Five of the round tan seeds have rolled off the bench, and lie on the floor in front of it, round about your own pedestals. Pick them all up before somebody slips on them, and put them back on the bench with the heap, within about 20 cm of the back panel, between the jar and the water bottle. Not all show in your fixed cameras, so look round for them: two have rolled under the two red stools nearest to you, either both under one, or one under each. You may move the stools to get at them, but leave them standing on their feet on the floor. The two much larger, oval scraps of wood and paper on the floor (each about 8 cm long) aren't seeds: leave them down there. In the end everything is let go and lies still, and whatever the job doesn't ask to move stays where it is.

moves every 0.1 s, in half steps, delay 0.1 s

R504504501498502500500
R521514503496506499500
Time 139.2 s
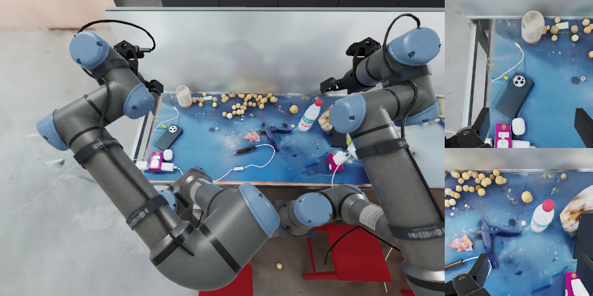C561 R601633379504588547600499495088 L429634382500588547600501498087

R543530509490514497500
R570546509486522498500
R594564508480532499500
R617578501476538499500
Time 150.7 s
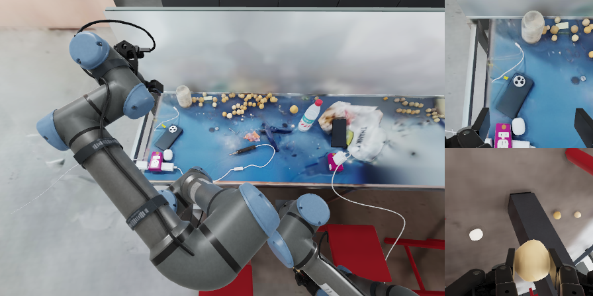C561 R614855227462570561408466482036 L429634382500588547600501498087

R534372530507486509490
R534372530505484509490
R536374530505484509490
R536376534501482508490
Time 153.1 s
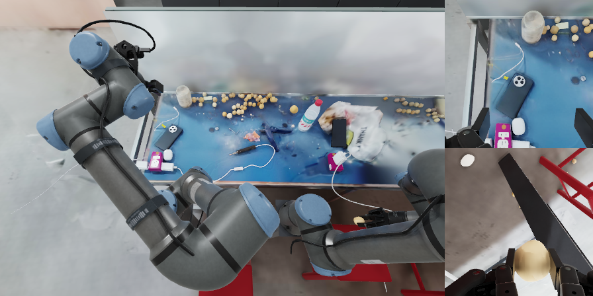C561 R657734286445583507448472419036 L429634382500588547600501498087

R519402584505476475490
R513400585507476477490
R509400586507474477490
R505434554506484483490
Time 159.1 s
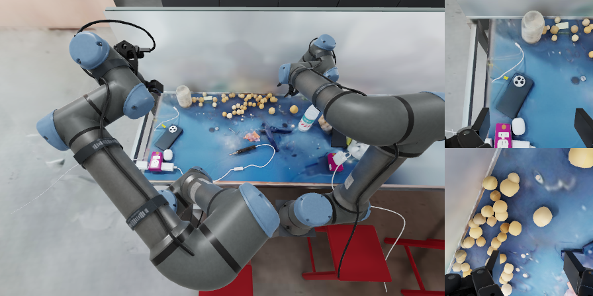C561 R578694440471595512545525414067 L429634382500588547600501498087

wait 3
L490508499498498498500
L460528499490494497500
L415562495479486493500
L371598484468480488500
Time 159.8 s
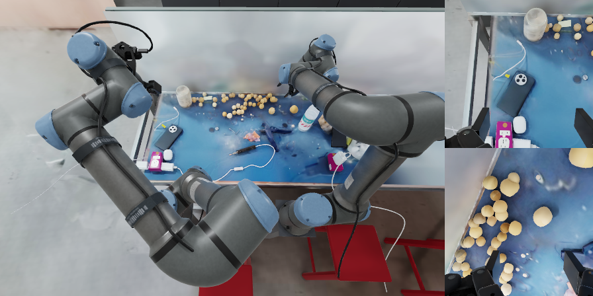C561 R578694441471595512545525414067 L423638382500591542600499501087

L338626464459474481500
L318654434452470472500
L310674397447468464500
L319686359446468454500
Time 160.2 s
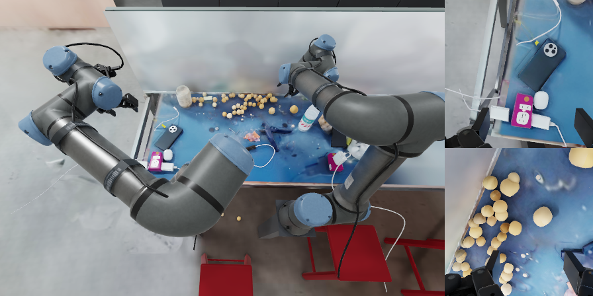C561 R578694441471595512545525414067 L391664372510598516597487521087

L343692324447468446500
L376690296452470438500
L413684275461472430500
L459672267472474425500
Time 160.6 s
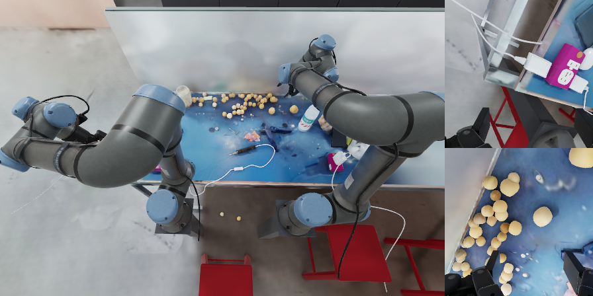C561 R578694441471595512545525414067 L366702332550586491578460548087

L500656272482476422500
L536636288493478424500
L561618309503480425500
L578600335512482432500
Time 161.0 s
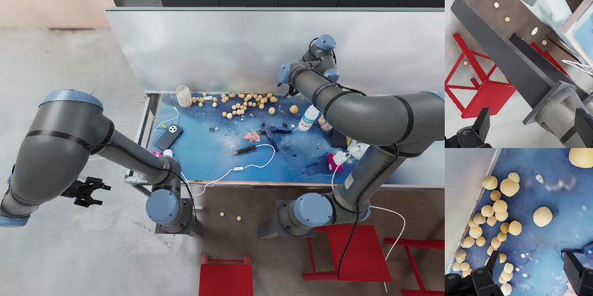C561 R578694441471595512545525414067 L370724298582557495549435559087

L586582364519484439500
L583564393520486449500
L575548420521486459500
L560534446516490470500
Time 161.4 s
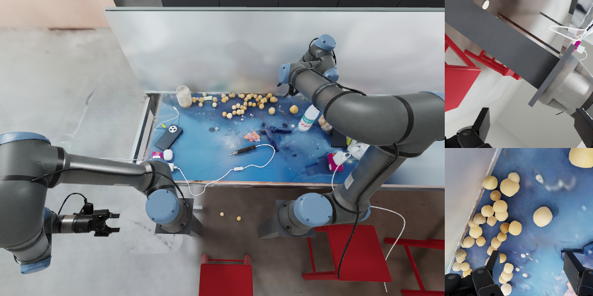C561 R578694441471595512545525414067 L385737276596526509518417553087

L536520469512494482500
L519508488505498491500
L505502495
hold
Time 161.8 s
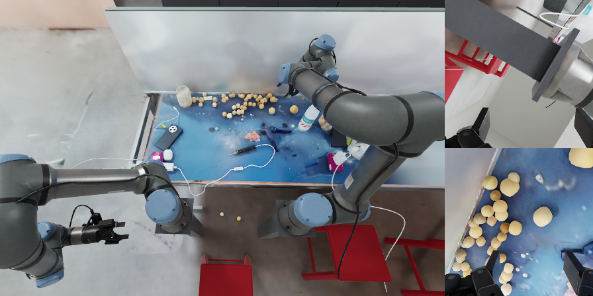C561 R578694441471595512545525414067 L389739273598518512510414549087

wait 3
L497506488
L490526455504496498500
L486554403510494497500
L491586350517490494500
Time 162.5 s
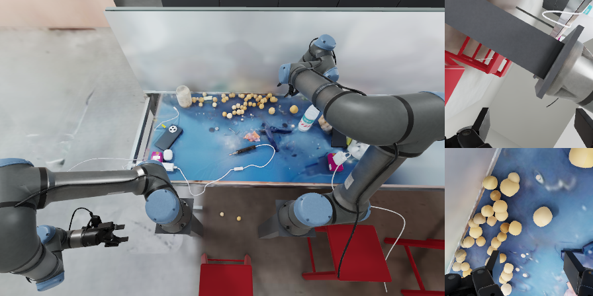C561 R578694441471595512545525414067 L388745262598516515507412546087

L510614309521486493500
L543644283525484493500
L585668276530482494500
L628688284532480498500
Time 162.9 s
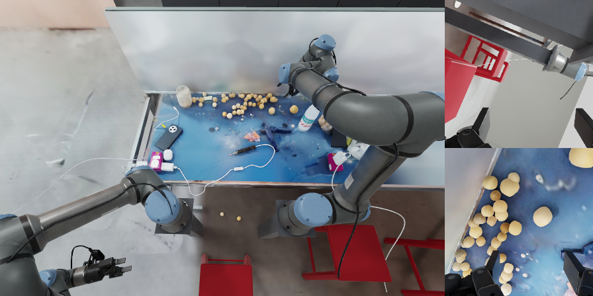C561 R578694441471595512545525414067 L394767228596510525500406534087

L596624367522486499500
L619630388522486499500
L647646399524486501500
L632632411520486501500
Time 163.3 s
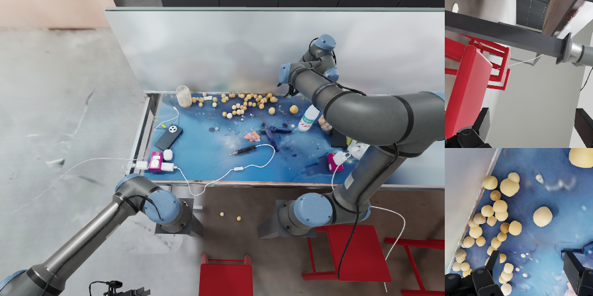C561 R578694441471595512545525414067 L417794203593504536497402519087

L632620445521488503500
L636622463521488503500
L675652464525486505500
L636616489519490504500
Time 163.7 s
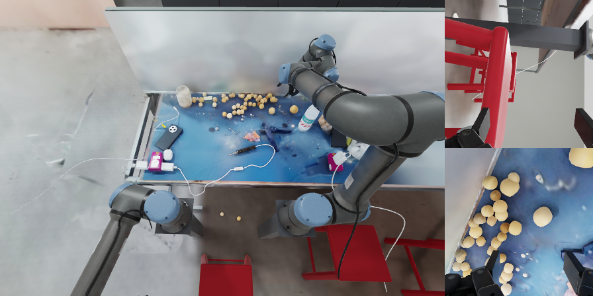C561 R578694441471595512545525414067 L444818194590501544498400505087

L585572499513494504500
L536532501506496501500
L508508501
hold
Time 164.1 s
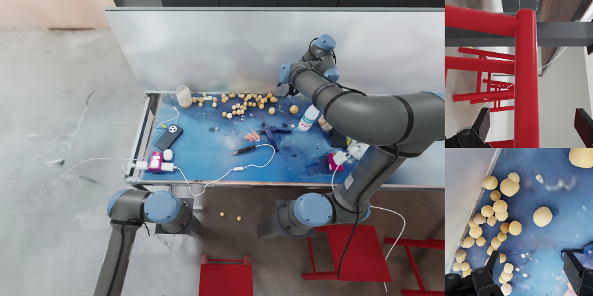C561 R578694441471595512545525414067 L454827194589500546500400500087

hold
hold
L543502519
L614502556
L640498575
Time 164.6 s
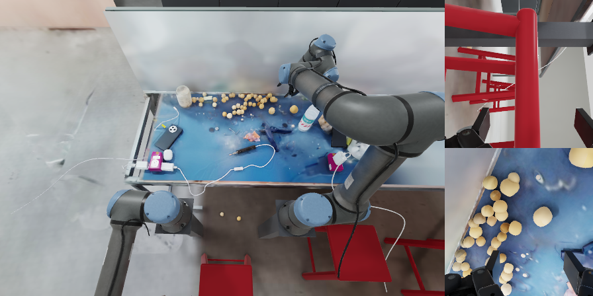C561 R578694441471595512545525414067 L462828198588499547500400499087

L591496547
L528496511
L499498494
hold
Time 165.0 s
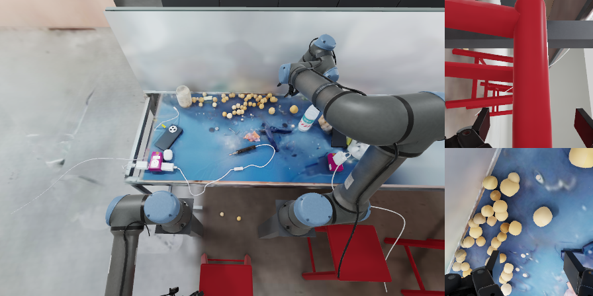C561 R578694441471595512545525414067 L473827204588500547500400500087

hold
hold
L500498498500500500460
L500498498500500500460
L500498500500500500460
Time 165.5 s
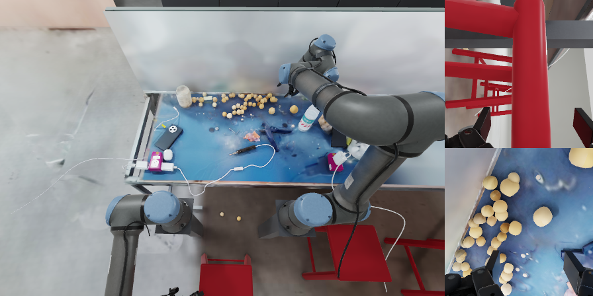C561 R578694441471595512545525414067 L473827204588499547500400499068

L500498500500500500460
L500498500500500500460
L500498500500500500460
L500498500500500500463
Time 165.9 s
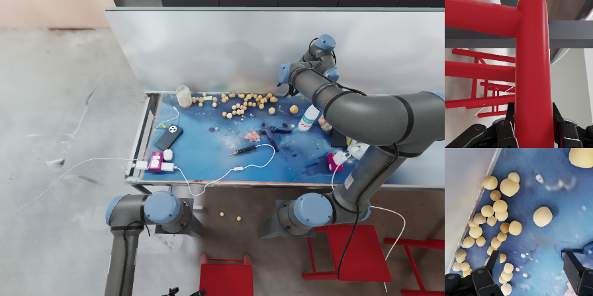C561 R578694441471595512545525414067 L473827204588500547500400500037

L500498500500500500463
L500456500500500500463
L500414500
L500380500
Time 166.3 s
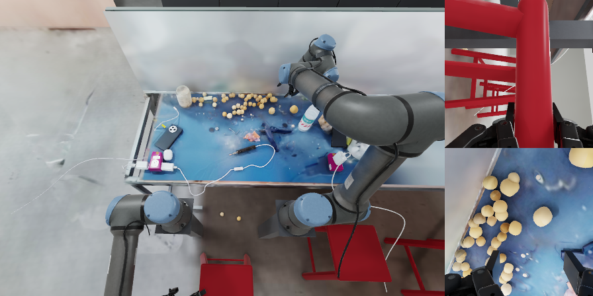C561 R578694441471595512545525414067 L473820204588499547500400499038

L500384498
L500426500
L500468500
hold
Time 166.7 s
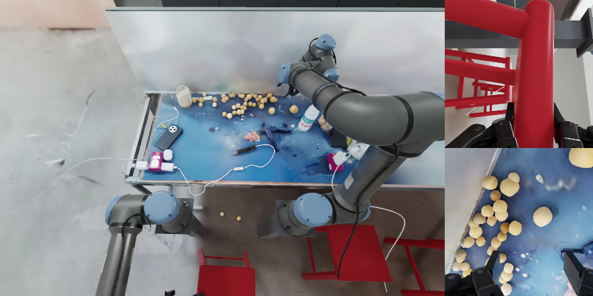C561 R578694441471595512545525414067 L473805204588500547500400500038

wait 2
L490506487500504500490
L462518454500512500490
L418534409500526500490
L372548377500536500490
L330552366500544500490
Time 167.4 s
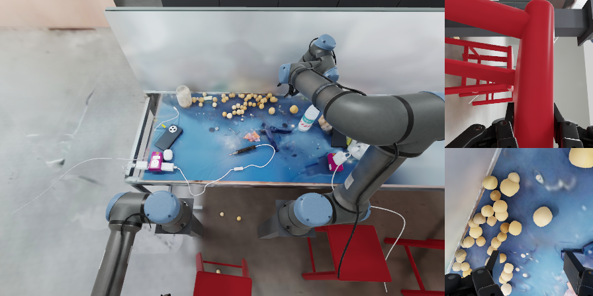C561 R578694441471595512545525414067 L457811187595500531500400500038

L299550374500548500490
L286544398500548500490
L294536429500544500490
L329524457500534500490
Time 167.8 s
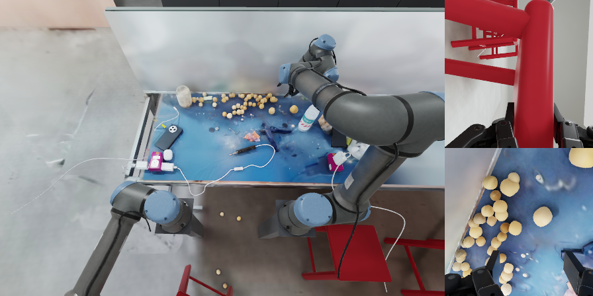C561 R578694441471595512545525414067 L424818170600500506500400500038

L386514478500522500490
L449506492500510500490
L488502500
hold
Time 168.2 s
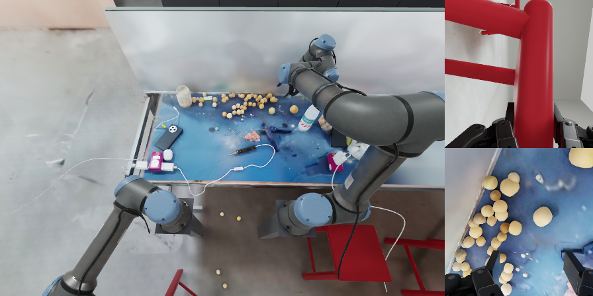C561 R578694441471595512545525414067 L409820168600500496500400500038

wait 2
L500510498
L500530498
L500540500
L502528502
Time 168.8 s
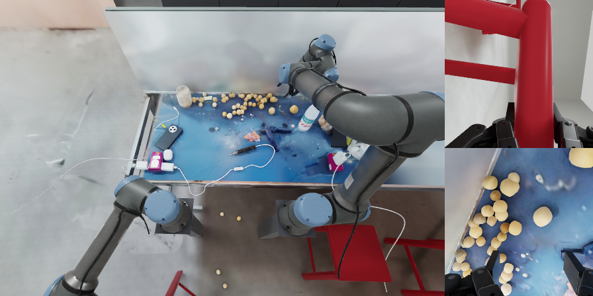C561 R578694441471595512545525414067 L409824168600500496500400500037

L502510502
hold
hold
hold
L500500502502500500540
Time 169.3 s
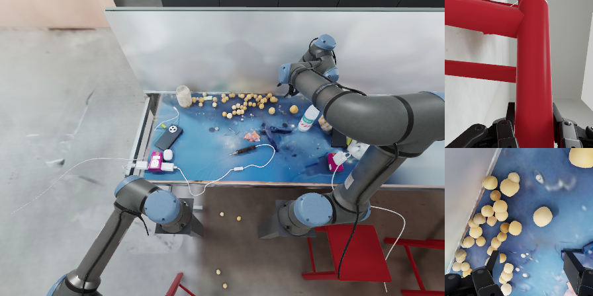C561 R578694441471595512545525414067 L409825168600500496500400500037

L500500500502500500540
L500500500500500500540
L500498500498500500540
L500500500498500500529
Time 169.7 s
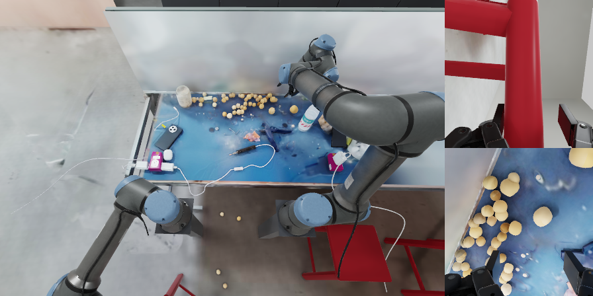C561 R578694441471595512545525414067 L409825168600500496500400500070

L500498500500500500516
hold
hold
hold
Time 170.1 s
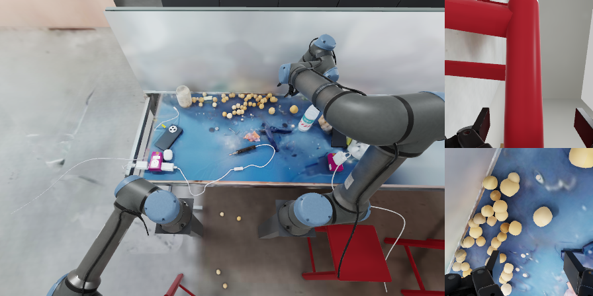C561 R578694441471595512545525414067 L409825168600500496500400500087

hold
L492506513502502500500
L472524552504510500500
L449548609508522499500
L441566669514536496500
L450572710515544494500
L475564735517552490500
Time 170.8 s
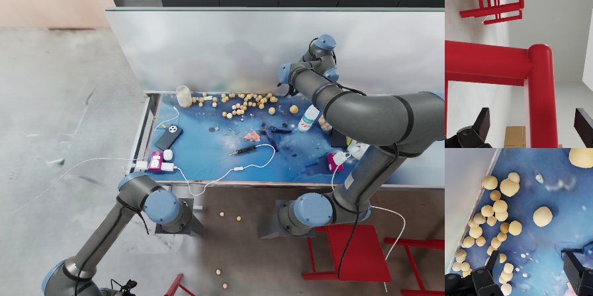C561 R578694441471595512545525414067 L399836199596499473497400493087

L511550745517554490500
L547528734517556488500
L576506704516552486500
L593486664512550486500
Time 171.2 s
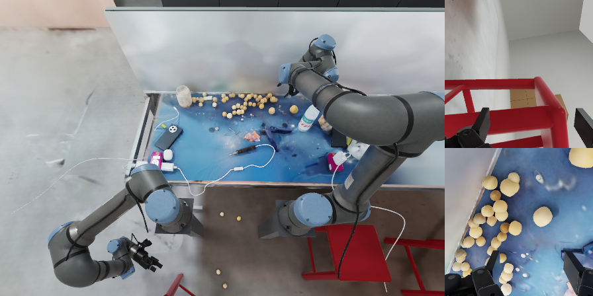C561 R578694441471595512545525414067 L405841235584497446487402486087

L594474623510542487500
L581472583507534491500
L552480548505520493500
L527490521501510496500
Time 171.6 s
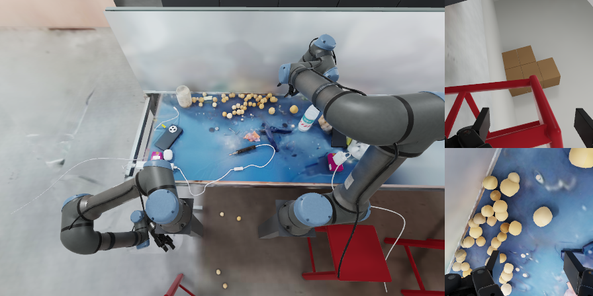C561 R578694441471595512545525414067 L419836252569495428478404485087

L509498505
hold
hold
hold
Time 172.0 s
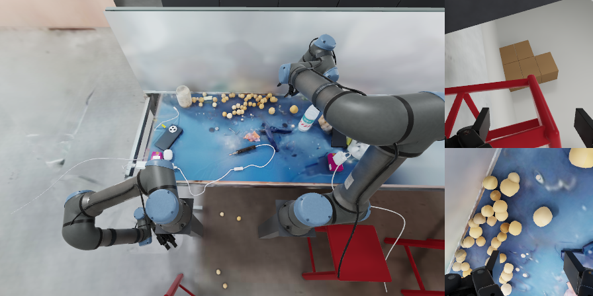C561 R578694441471595512545525414067 L420836253568494427477404485087

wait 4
L502504500500498502500
L506514499501492506500
L514528498499484510500
L522544497498476514500
L528560497496468519500
L532574496495462525500
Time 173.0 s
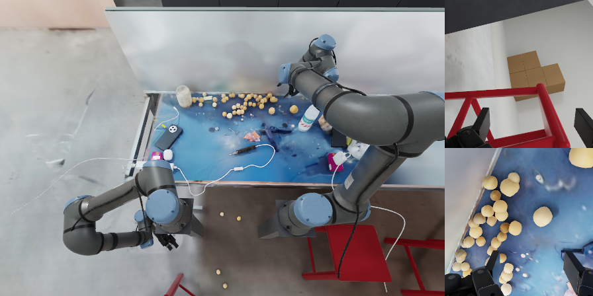C561 R578694441471595512545525414067 L424845252580501439490402484087

L534588496492456529500
L536600496490450533500
L534610496489446538500
L533616494487442540500
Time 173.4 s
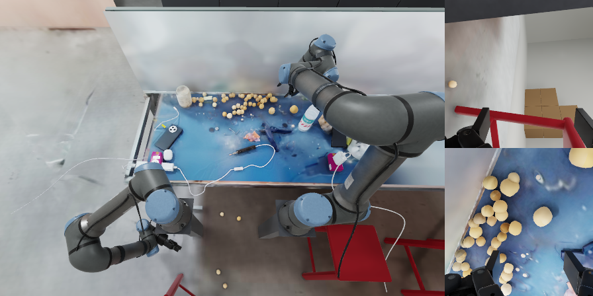C561 R578694441471595512545525414067 L430861252591515462512401490087

L529622490483440542500
L526628485479438545500
L524628479475438545500
L523626471471440546500
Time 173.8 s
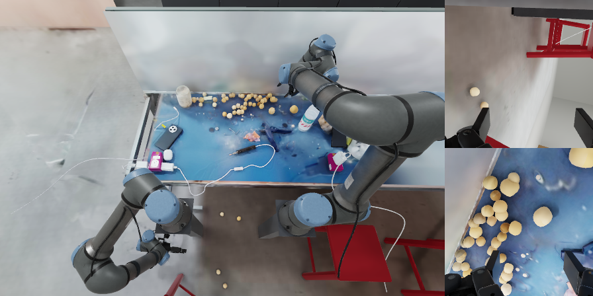C561 R578694441471595512545525414067 L434883249592538495539408512087

L523620461469440544500
L526614452465442543500
L531604444461444539500
L537592439456448536500
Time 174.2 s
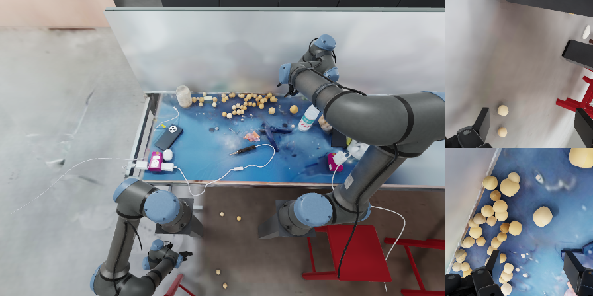C561 R578694441471595512545525414067 L439904241576563515550428547087

L544578436454450532500
L552564435453454528500
L561550436453458524500
L567538439454464518500
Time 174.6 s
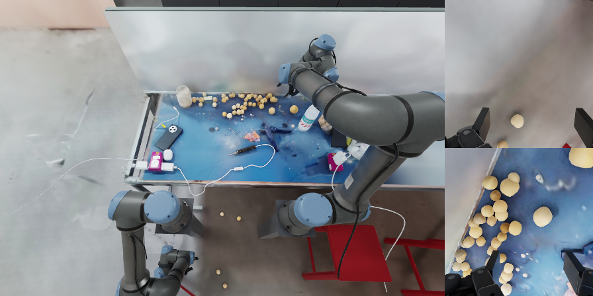C561 R578694441471595512545525414067 L448917229558580514542455579087

L570526447455466512500
L571514455459470507500
L570506463462474505500
L567498471466478502500
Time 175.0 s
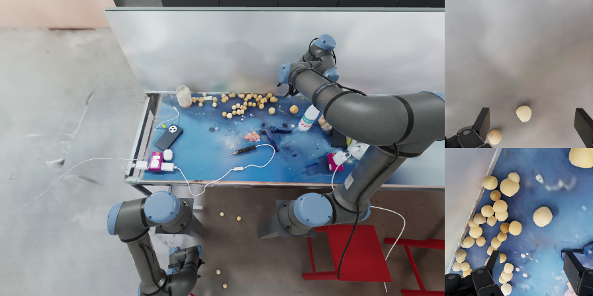C561 R578694441471595512545525414067 L461920220552586502527481594087

L558496481472482500500
L549492486478486499500
L535494490484490498500
L521494493490494497500
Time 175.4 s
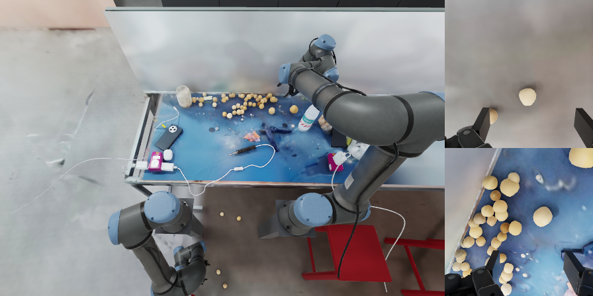C561 R578694441471595512545525414067 L470919217552585494517496598087

L510498497
hold
hold
hold
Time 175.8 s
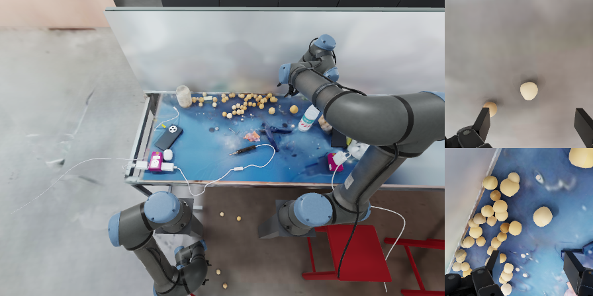C561 R578694441471595512545525414067 L472919217553584493516498599087

hold
L508514499501496506500
L528546497502486518500
L556582493502472530500
L574598495499462538500
L574588497497462539500
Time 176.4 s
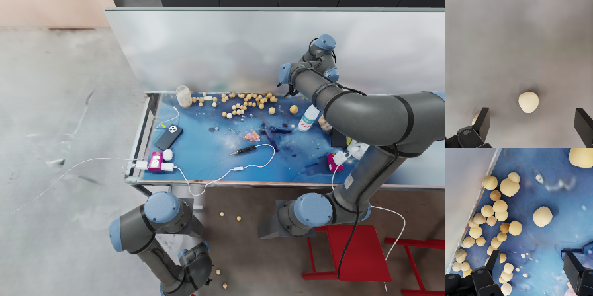C561 R578694441471595512545525414067 L480931216540592500502499600087

L553560501496472529500
L524528501498486512500
L504508501
hold
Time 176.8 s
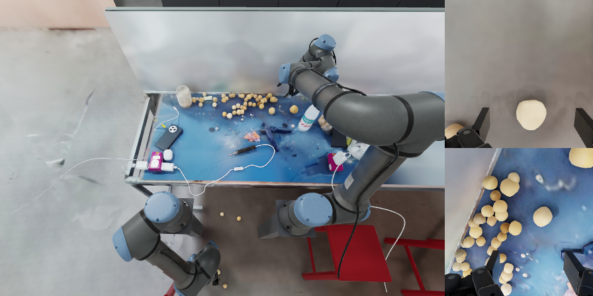C561 R578694441471595512545525414067 L486938216529596503490500599087

hold
hold
L500500500500500500460
L500500500500500500460
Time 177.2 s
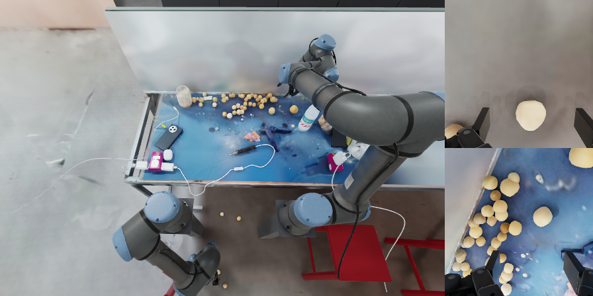C561 R578694441471595512545525414067 L486938216528596503490500599085

L500500498500500500460
L502500498500500500460
L502500498500500500460
L502498498500500500460
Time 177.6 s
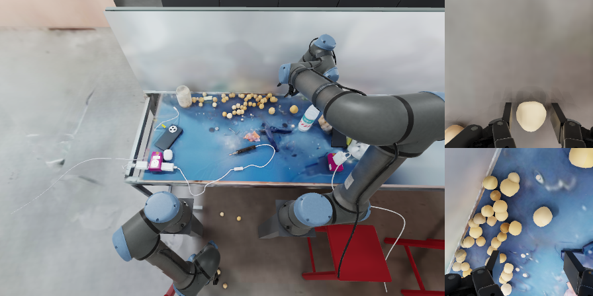C561 R578694441471595512545525414067 L486938216528596503490500599027

L502498500500500500472
L502498500500500500473
L502500498500500500473
L502500498500500500473
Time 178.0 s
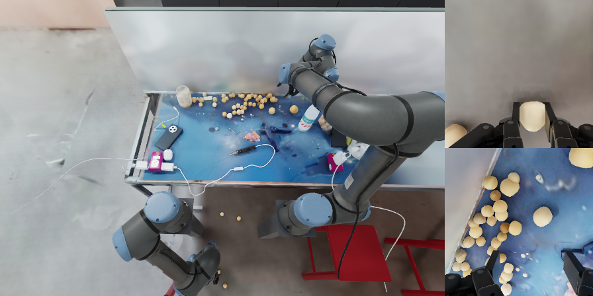C561 R578694441471595512545525414067 L486938216528596503490500599026

L529474506510496501490
L558446515520492499490
L577422523528490499490
L573418523526490499490
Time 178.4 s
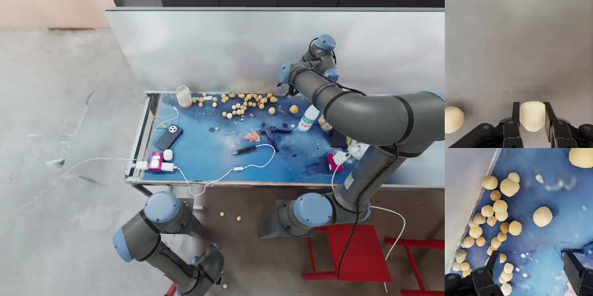C561 R578694441471595512545525414067 L496929218528595516485488598026

L564412528524490501490
L560408529523490503490
L556402531521490503490
L554398531521490505490
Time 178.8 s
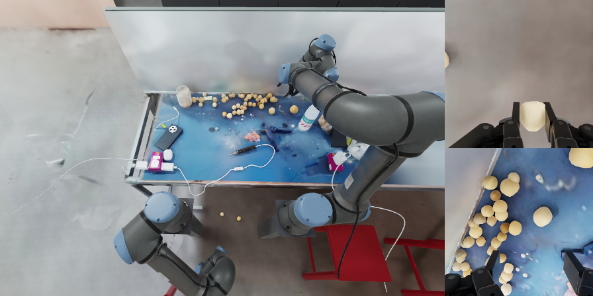C561 R578694441471595512545525414067 L505914223526592529480476595026

L549392536519490506490
L547390534517490506490
L541388537513488506490
L539386537513488506490
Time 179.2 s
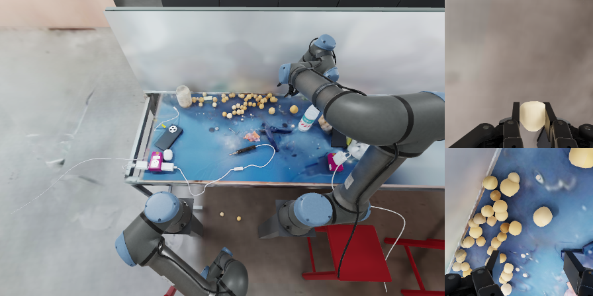C561 R578694441471595512545525414067 L513895229520589540476465590026

L535384538511488507490
L533382538511488505490
L529382541509488505490
L527380541509488505490
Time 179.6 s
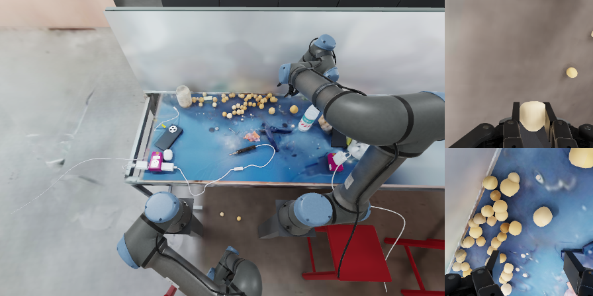C561 R578694441471595512545525414067 L519874236513587547470458586026

L526380543507488505490
L522378544505488505490
L520380544502486504490
L518378544502486504490
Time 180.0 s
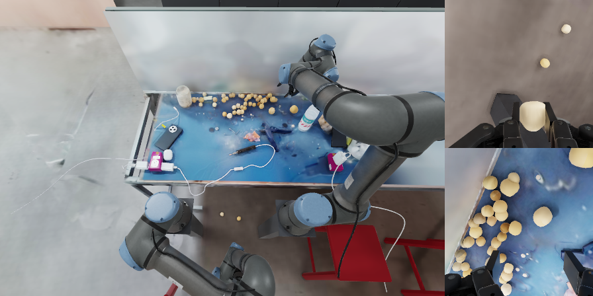C561 R578694441471595512545525414067 L524849245506586551464454581026

L516378544502486502490
L512378547502488502490
L510378547502486500490
L508380547500486500490
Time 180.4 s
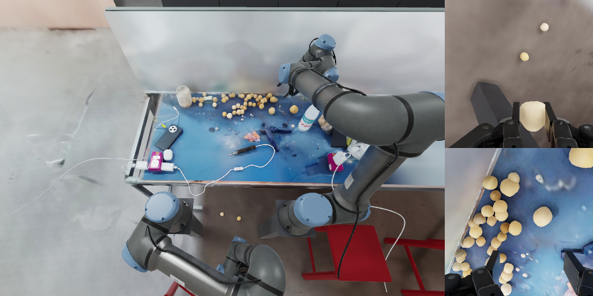C561 R578694441471595512545525414067 L526830252502585552459453578026

L506380548500486498490
L502380550500486496490
L498382551500486496490
L498382551497484494490
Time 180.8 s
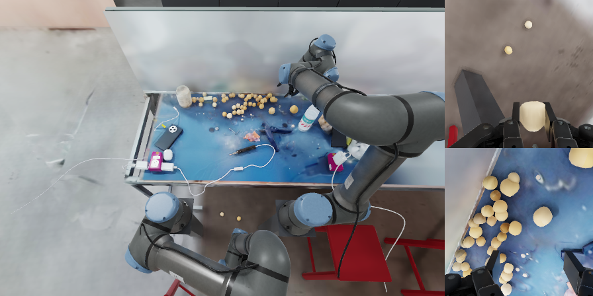C561 R578694441471595512545525414067 L526808261499585552451454574026

L494384551497484494490
L492384551497484492490
L488388552499486490490
L486390552499486488490
